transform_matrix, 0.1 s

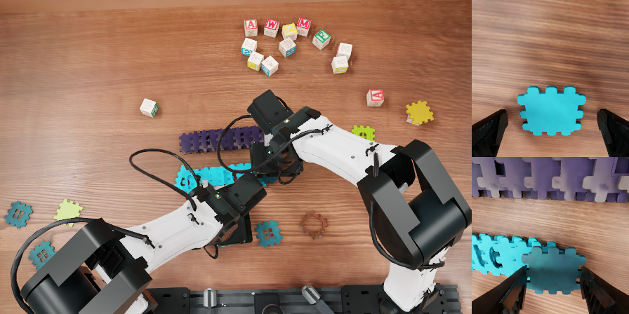R 282 -14 28, -2 22 -97, 6 -97 -22, 52. L 146 87 13, -1 0 -100, 10 -99 0, 79. Camera 34 33 887, 31 2 -95, -2 -100 -3
right matrix: 0.998 0.064 -0.019 0.282 0.066 -0.973 0.223 -0.014 -0.004 -0.223 -0.975 0.028; gripper: 0.052
left matrix: 0.995 0.102 -0.006 0.146 0.102 -0.995 0.001 0.087 -0.006 -0.002 -1.000 0.013; gripper: 0.079

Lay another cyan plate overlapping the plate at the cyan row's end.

right matrix: 0.998 0.063 -0.022 0.280 0.066 -0.974 0.217 -0.016 -0.007 -0.218 -0.976 0.026; gripper: 0.048
left matrix: 0.995 0.104 -0.006 0.146 0.104 -0.995 0.001 0.087 -0.006 -0.002 -1.000 0.013; gripper: 0.080
